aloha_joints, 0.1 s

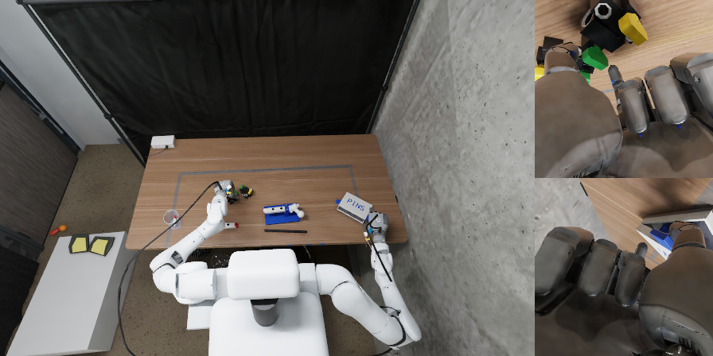R joints -102 -43 19 -102 -52 -11 -20, 405 -549 54, 47 -27 -84, -73 42 -54, 34, tips -64 -141 233, -60 -185 233, -30 -144 134, -9 -147 131, 10 -154 122. L joints 35 44 49 -111 36 48 -21, 586 158 49, 8 -19 -98, 90 43 0, 44, tips -65 141 225, -64 196 226, -30 153 127, -9 155 123, 10 161 115. Camera -190 -2 1392, 54 -2 -84, -5 -100 -1
[0.605, 0.774, 0.847, -1.932, 0.632, 0.832, -0.364, 0.46, -0.065, 0.141, 0.225, -0.064, 0.196, 0.226, -0.030, 0.153, 0.127, -0.009, 0.155, 0.123, 0.010, 0.161, 0.115, -1.788, -0.750, 0.325, -1.787, -0.908, -0.194, -0.347, 0.36, -0.064, -0.141, 0.233, -0.060, -0.185, 0.233, -0.030, -0.144, 0.134, -0.009, -0.147, 0.131, 0.010, -0.154, 0.122]

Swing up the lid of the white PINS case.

[0.606, 0.776, 0.845, -1.932, 0.629, 0.828, -0.367, 0.48, -0.065, 0.141, 0.225, -0.063, 0.196, 0.226, -0.030, 0.153, 0.127, -0.009, 0.155, 0.123, 0.010, 0.161, 0.115, -1.845, -0.834, 0.474, -1.869, -0.798, -0.145, -0.147, 0.35, -0.064, -0.141, 0.233, -0.060, -0.185, 0.233, -0.030, -0.144, 0.134, -0.009, -0.147, 0.131, 0.010, -0.154, 0.122]
